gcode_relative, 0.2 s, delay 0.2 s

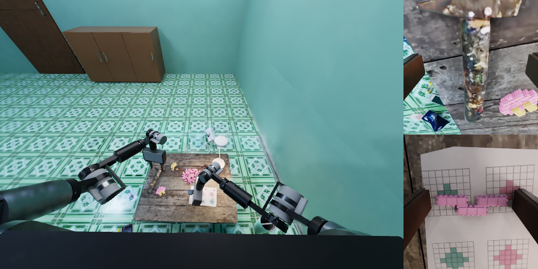R 446 43 15, 1 17 -99, 100 -6 0, 61. L 625 320 69, -22 5 -97, -21 -98 0, 73. Base. Camera 133 0 940, 69 0 -73, 1 -100 0

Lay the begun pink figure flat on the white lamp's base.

T1 G91 G1 X0.0 Y0.0 Z0.0 A0.0 B0.0 C0.0 S48.6
T2 G91 G1 X0.0 Y0.0 Z0.0 A0.0 B0.0 C0.0 S74.0
